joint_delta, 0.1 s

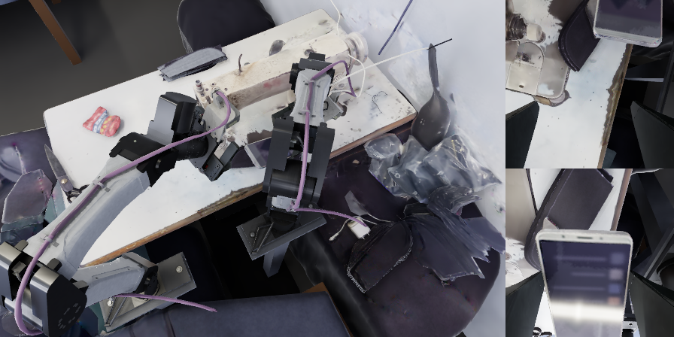R joints -40 76 57 -70 -1 45, 162 -285 107, 2 1 -100, -100 -9 -2, 77. L joints -53 71 60 -34 15 18, 175 -94 185, 20 -70 -69, -97 -24 -4, 86. Camera -203 -9 857, 40 -19 -90, -44 -90 -1

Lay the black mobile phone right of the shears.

R542450495474480539484 L467504510495494509501
